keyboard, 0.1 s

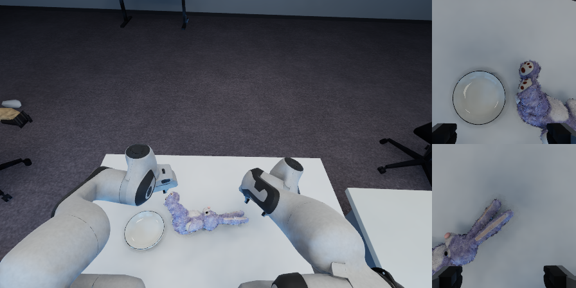R 181 839 438, -31 95 -6, 80 23 -56, 71. L -231 785 463, -4 100 8, 95 1 32, 78. Camera 1070, 2 73 68, 100 -2 0

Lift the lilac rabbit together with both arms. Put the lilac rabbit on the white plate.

R> a2 f8 w1 k1 e4 j2 x5 L> d5 f4 w2 i1 q2
